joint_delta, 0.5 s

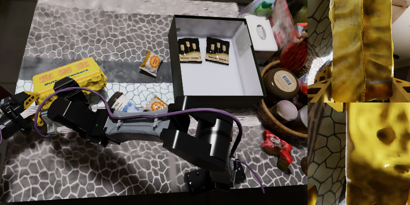R joints 59 119 71 8 33 -67, 346 87 80, 80 27 -54, 50 19 84, 91. L joints -2 104 20 65 52 -105, 334 172 91, 57 -80 -19, 50 15 85, 53. Camera 37 -17 730, 33 -21 -92, -25 -96 13

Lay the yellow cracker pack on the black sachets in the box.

R494505506516515504499 L500500500501498500489
